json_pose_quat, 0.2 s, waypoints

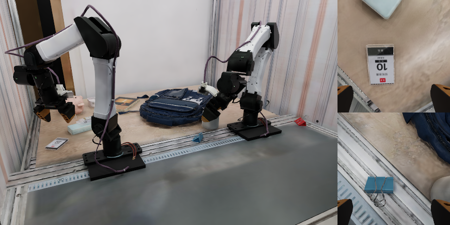R -6 -75 103, 46 40 -79, 69 -72 3, 79. L 177 467 106, 14 -13 -98, -58 -81 2, 77. Camera -761 425 457, 85 -38 -36, -41 -91 0
{"right": {"position": [-0.006, -0.075, 0.103], "rotation": [0.105, -0.877, -0.358, -0.303], "gripper": 0.079}, "left": {"position": [0.177, 0.467, 0.106], "rotation": [0.040, 0.948, -0.304, 0.087], "gripper": 0.077}}

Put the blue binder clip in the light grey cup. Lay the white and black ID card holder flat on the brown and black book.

{"right": {"position": [-0.010, -0.063, 0.075], "rotation": [0.113, -0.875, -0.349, -0.317], "gripper": 0.078}, "left": {"position": [0.180, 0.479, 0.075], "rotation": [0.032, 0.951, -0.291, 0.097], "gripper": 0.078}}
